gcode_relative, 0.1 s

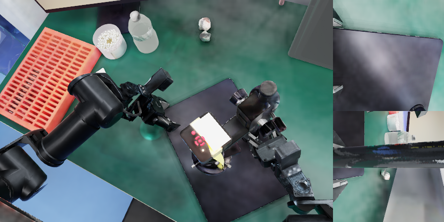R 461 -146 75, 64 74 -21, 76 -65 1, 45. L 410 93 25, 21 -48 -85, -63 -73 26, 84. Camera 222 -145 850, 22 30 -93, 40 -90 -19

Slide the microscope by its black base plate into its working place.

T1 G91 G1 X1.6 Y-1.4 Z0.4 A0.2 B0.0 C0.7 S41.7
T2 G91 G1 X-1.6 Y-2.7 Z-0.2 A0.1 B-0.1 C0.8 S81.6
